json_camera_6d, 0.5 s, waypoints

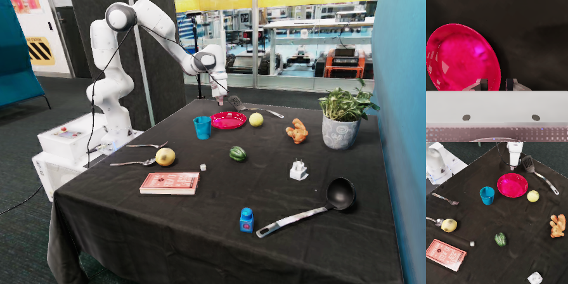R 37 -198 1371, 12 98 14, -19 -12 98, 26. Camera 527, -7 -89 -46
{"arm": {"position": [0.037, -0.198, 1.371], "rotation": [-0.975, 0.143, -0.169, -0.186, -0.119, 0.975], "gripper": 0.026}}

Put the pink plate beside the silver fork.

{"arm": {"position": [0.048, -0.151, 1.385], "rotation": [-0.968, 0.168, -0.184, -0.203, -0.102, 0.974], "gripper": 0.026}}
